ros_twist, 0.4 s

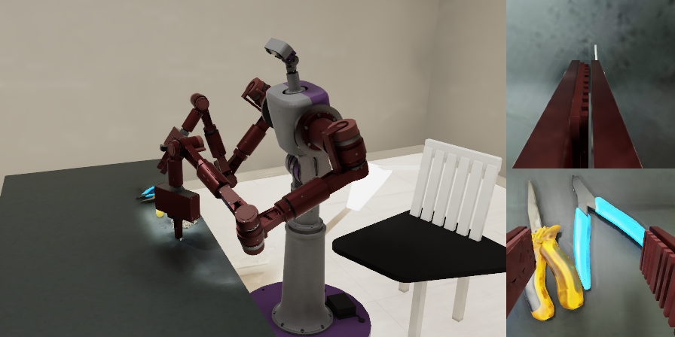R 503 -257 109, 58 4 -82, 7 -100 0, 51. L 516 144 19, 0 -1 -100, -56 83 -1, 0. Base. Camera 761 1707 820, -29 -89 -34, -95 31 0

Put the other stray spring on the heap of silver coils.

right_twist: {linear: {x: 0.000, y: 0.000, z: 0.000}, angular: {x: 0.00, y: 0.00, z: 0.00}}
right_gripper: {position: 0.050}
left_twist: {linear: {x: 0.001, y: -0.002, z: -0.007}, angular: {x: 0.00, y: -0.01, z: 0.00}}
left_gripper: {position: 0.000}
cmd_vel: {linear: {x: 0.000, y: 0.000}, angular: {z: 0.000}}
